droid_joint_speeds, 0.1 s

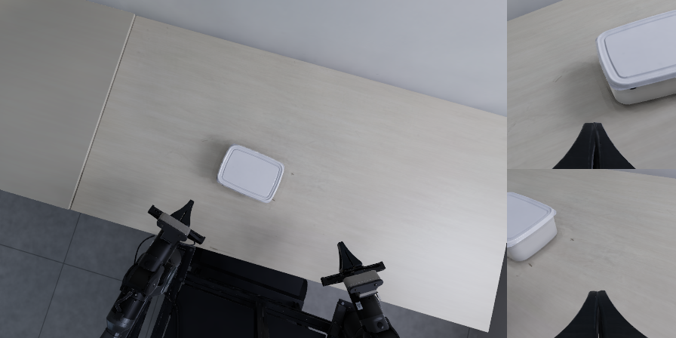R joints 39 55 -6 14 -16 -8, 212 -153 145, 73 49 -49, 53 -85 -6, 0. L joints -5 24 1 -10 11 26, 186 277 128, 85 -11 -52, -26 -94 -22, 0. Camera 281 122 880, 8 3 -100, 32 -95 0

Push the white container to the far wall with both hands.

[0.70, 1.02, -0.39, 0.35, -0.47, 0.01, 1.00, -0.31, 0.67, 0.03, -0.07, -0.43, -0.10, 1.00]
